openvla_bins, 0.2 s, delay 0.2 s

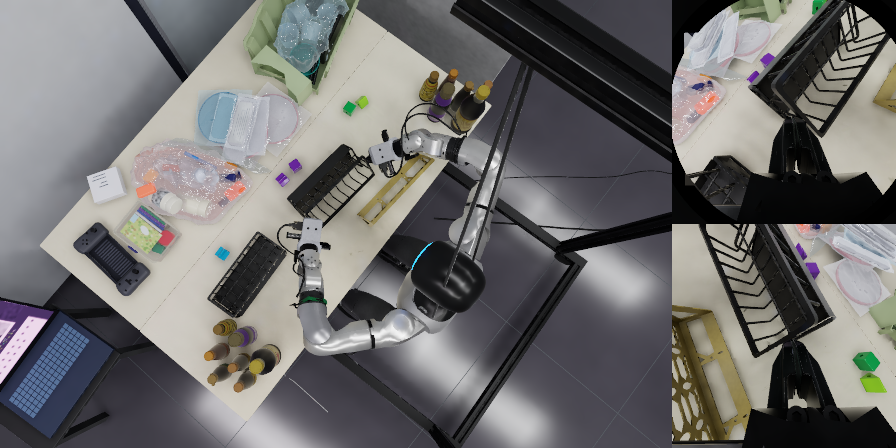R 90 -180 1363, -73 21 65, -34 -94 -7, 0. L -75 -2 1339, -4 -67 74, 98 11 15, 0. Camera 1410, 0 -16 -99

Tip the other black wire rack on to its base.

133 121 128 110 148 132 0 133 121 128 108 147 125 0
